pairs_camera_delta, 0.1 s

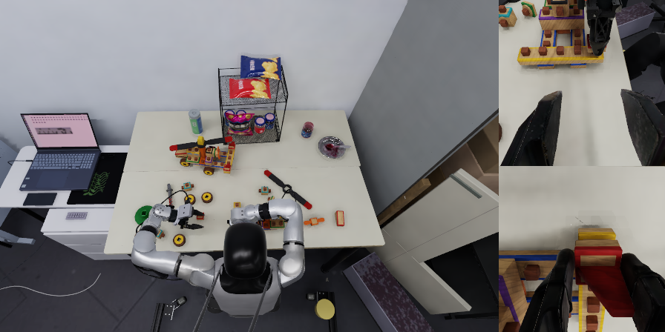R -49 274 1134, -5 53 85, -100 2 -7, 31. L -192 219 1076, 85 26 45, 1 85 -52, 45. Camera 1169, 2 -53 -85

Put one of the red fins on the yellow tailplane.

R: position x=-2 y=+2 z=+1 rotation rx=+0.0 ry=+0.1 rz=+0.0 grip=-31 | L: position x=+0 y=+0 z=+0 grip=+1
